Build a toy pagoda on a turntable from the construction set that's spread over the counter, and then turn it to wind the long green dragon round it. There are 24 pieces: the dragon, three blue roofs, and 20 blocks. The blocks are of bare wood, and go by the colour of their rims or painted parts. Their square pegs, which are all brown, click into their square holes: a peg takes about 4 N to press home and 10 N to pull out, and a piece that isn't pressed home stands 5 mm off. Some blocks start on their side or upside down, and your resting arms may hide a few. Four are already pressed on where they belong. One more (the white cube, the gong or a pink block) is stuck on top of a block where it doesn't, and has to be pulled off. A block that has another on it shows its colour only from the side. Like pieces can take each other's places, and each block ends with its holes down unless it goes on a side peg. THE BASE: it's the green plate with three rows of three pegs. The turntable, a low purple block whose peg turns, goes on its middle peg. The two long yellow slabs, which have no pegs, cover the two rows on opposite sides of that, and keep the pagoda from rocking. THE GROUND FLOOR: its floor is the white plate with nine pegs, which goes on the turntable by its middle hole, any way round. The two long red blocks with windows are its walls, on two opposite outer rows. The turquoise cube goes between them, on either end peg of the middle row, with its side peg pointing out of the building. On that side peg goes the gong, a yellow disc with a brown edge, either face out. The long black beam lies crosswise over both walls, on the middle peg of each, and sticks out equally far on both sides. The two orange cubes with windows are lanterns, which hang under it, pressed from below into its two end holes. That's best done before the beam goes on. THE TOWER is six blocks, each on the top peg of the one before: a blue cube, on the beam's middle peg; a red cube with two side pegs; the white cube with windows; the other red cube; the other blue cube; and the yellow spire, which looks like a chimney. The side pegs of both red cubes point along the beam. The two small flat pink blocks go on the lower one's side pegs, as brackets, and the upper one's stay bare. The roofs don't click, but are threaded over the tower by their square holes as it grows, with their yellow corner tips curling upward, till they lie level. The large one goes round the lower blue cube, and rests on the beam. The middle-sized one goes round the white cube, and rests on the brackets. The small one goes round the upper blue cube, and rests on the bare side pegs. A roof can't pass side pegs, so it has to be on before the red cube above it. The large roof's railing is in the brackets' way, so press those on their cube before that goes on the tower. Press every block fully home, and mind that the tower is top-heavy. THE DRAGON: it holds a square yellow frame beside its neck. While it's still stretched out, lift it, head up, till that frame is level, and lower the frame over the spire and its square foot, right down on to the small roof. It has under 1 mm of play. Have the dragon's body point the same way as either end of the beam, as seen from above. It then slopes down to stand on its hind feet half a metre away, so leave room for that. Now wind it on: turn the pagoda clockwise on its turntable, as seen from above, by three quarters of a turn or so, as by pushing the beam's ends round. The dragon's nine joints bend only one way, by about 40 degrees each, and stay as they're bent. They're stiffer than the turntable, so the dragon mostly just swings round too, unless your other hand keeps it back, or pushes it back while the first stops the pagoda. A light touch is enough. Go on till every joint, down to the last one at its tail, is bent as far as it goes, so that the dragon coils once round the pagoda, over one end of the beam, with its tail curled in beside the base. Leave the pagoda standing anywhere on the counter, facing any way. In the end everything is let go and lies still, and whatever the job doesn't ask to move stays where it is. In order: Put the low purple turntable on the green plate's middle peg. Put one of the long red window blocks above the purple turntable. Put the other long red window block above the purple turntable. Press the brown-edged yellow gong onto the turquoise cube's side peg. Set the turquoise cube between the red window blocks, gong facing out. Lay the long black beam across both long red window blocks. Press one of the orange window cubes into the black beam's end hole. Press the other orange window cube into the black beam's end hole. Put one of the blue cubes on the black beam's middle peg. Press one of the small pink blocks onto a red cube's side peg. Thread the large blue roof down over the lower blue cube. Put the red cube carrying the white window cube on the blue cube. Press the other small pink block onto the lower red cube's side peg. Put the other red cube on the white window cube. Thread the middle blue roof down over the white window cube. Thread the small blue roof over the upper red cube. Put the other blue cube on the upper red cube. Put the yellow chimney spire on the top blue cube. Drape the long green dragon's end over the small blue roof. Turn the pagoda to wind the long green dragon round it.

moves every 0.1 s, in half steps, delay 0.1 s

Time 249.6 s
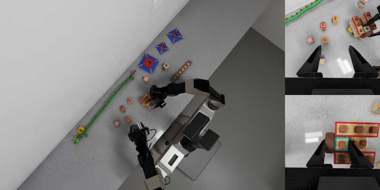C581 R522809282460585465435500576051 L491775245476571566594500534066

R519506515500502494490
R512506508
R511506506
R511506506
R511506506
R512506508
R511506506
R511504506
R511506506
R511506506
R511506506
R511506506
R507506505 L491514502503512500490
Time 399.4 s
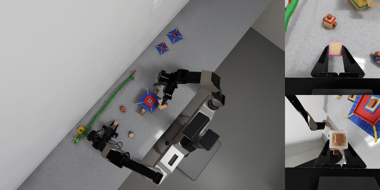C581 R534772278464556426509581557031 L454814248545550574585500448031

L494514487494496500490
L495512486493498498490
L495512486495498497490
L495512486495496497490
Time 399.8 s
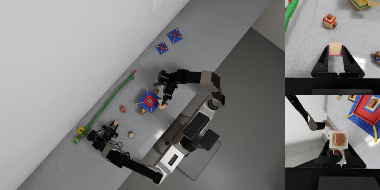C581 R534772278464556426509581557031 L454814248545550574585500448031

L495514486493496498490
L495514486493498498490
L495512486495498497490
L494512487495496497490
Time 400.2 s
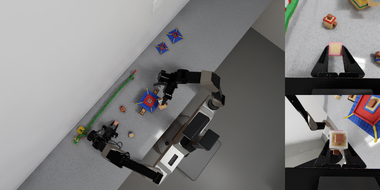C581 R534772278464556426509581557031 L454814248545550574585500448031

L494514487493496498490
L495514486493498498490
L495514486493498498490
L495514486495496497490
